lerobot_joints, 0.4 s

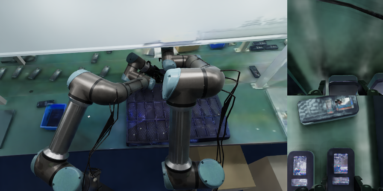R joints 88 -51 85 -124 -96 -90, 699 -231 19, 0 -11 -99, -100 4 0, 46. L joints 57 -32 70 -155 -127 49, 699 -191 8, -3 -71 -71, 100 -4 0, 56. Camera -120 -21 1028, 55 -2 -83, -6 -100 -2
{"right_j1.pos": 87.9, "right_j2.pos": -51.1, "right_j3.pos": 84.8, "right_j4.pos": -124.0, "right_j5.pos": -96.4, "right_j6.pos": -90.1, "right_grip.pos": 53, "left_j1.pos": 56.6, "left_j2.pos": -31.8, "left_j3.pos": 69.8, "left_j4.pos": -155.4, "left_j5.pos": -127.2, "left_j6.pos": 49.4, "left_grip.pos": 64}

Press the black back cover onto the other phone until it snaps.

{"right_j1.pos": 88.0, "right_j2.pos": -51.0, "right_j3.pos": 84.8, "right_j4.pos": -123.9, "right_j5.pos": -96.4, "right_j6.pos": -90.0, "right_grip.pos": 7, "left_j1.pos": 56.6, "left_j2.pos": -31.8, "left_j3.pos": 69.8, "left_j4.pos": -155.4, "left_j5.pos": -127.1, "left_j6.pos": 49.4, "left_grip.pos": 18}
